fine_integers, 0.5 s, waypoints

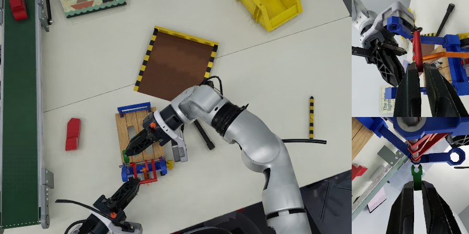R 305 60 155, -22 89 -39, -64 17 75, 8. L 239 68 140, 52 -84 -16, -23 4 -97, 7. Camera 78 37 947, 32 -11 -94, -33 -94 0
30468,6026,15524,-10276,22309,16015,812,23876,6841,14033,-7932,20809,-18569,690

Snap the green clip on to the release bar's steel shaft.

29964,6197,15047,-10231,22340,16024,0,23765,6812,14017,-7892,20800,-18600,0
